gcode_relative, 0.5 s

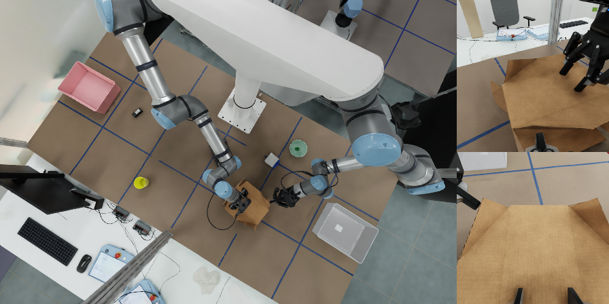R 539 309 154, 9 49 -87, 99 -17 0, 59. L 450 455 181, 67 -38 -64, -49 -87 0, 0. Camera 445 151 1362, -10 -6 -99, -50 87 0

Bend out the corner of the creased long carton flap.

T1 G91 G1 X0.0 Y0.0 Z0.0 A0.0 B0.0 C0.0 S59.8
T2 G91 G1 X18.6 Y-15.1 Z1.2 A0.0 B0.0 C0.0 S0.2
